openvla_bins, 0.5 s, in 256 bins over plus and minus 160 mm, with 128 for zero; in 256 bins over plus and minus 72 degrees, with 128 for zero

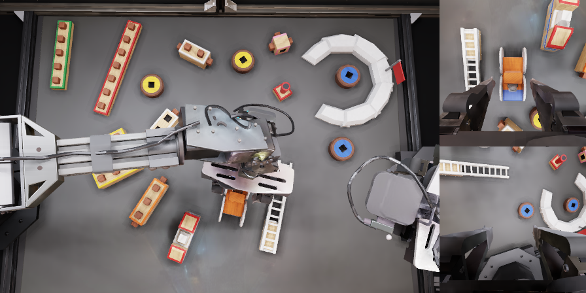R 252 64 485, -21 -12 97, 23 -97 -7, 50. L 35 88 620, -6 39 92, -98 -22 2, 54. Camera 712, 0 -14 -99

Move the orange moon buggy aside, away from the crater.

128 128 128 128 128 128 229 128 132 139 128 128 128 249
